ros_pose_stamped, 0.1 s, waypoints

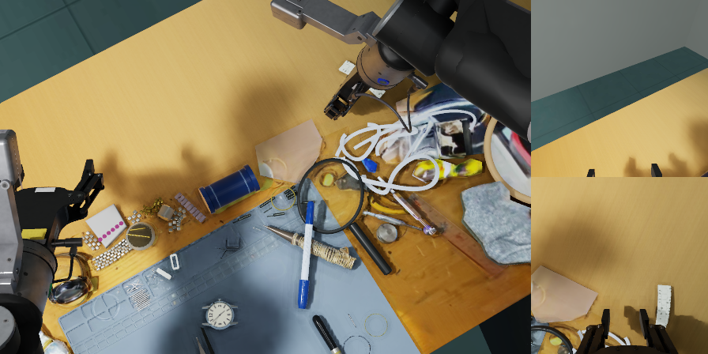R 554 -138 39, 17 16 -97, 68 -73 0, 35. L 463 220 179, 80 -12 -59, -14 -99 0, 70. Camera 158 39 997, 30 -6 -95, -18 -98 0
right_pose: {position: {x: 0.5544, y: -0.1377, z: 0.0393}, orientation: {x: -0.924, y: -0.363, z: -0.110, w: 0.044}}
right_gripper: {position: 0.0352}
left_pose: {position: {x: 0.4633, y: 0.2200, z: 0.1794}, orientation: {x: 0.889, y: -0.063, z: 0.452, w: 0.033}}
left_gripper: {position: 0.0704}

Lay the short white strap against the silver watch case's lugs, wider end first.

right_pose: {position: {x: 0.5644, y: -0.1588, z: 0.0444}, orientation: {x: -0.926, y: -0.351, z: -0.131, w: 0.047}}
right_gripper: {position: 0.0348}
